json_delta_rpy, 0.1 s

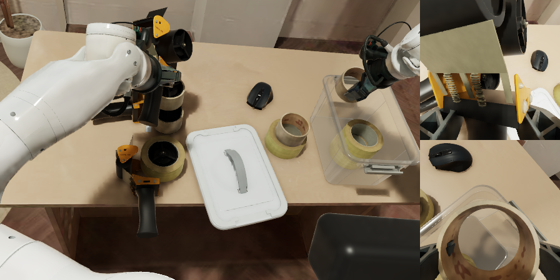R 658 -299 200, 42 9 -90, 74 -61 29, 83. L 557 216 229, 59 -31 -75, -18 -95 25, 41. Camera -33 203 853, 57 -14 -81, 0 -99 17

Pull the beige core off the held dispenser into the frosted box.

{"right": {"position": {"x": -2.0, "y": -0.5, "z": -7.9}, "rotation": {"roll": 0.0, "pitch": 0.2, "yaw": 0.0}, "grip": 0.49}, "left": {"grip": 0.00}}
